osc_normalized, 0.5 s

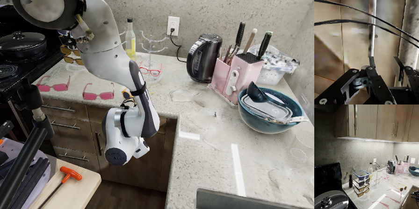R 471 -342 -47, 90 14 -42, 41 8 91, 33. Camera -165 -603 613, 75 22 -63, 32 -95 5

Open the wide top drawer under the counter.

[0.035, 0.006, -0.051, 0.013, -0.043, -0.005, 0.25]
